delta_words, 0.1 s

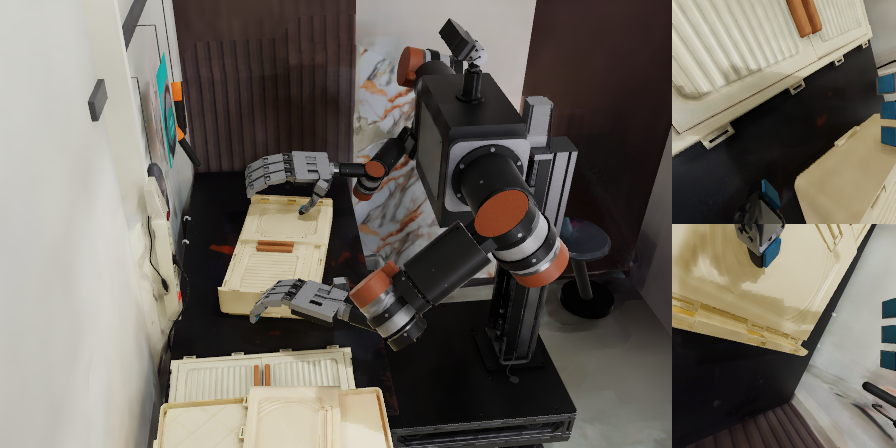R -152 1178 1855, -36 88 29, 86 44 -25, 140, tips -101 -35 149, -163 -200 128, -134 -218 126, -104 -235 123. L -72 1260 1395, -11 99 9, -99 -10 -11, 144, tips -104 36 147, -157 204 127, -127 222 126, -95 234 127. Camera 1322, 0 56 83, 100 0 0

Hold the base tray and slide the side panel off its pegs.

R right 9 near 6 tipaway 0 open 2t500500500r500500500 L right 0 tipaway 0 open 1t499500500i500501500m500500500r500500500
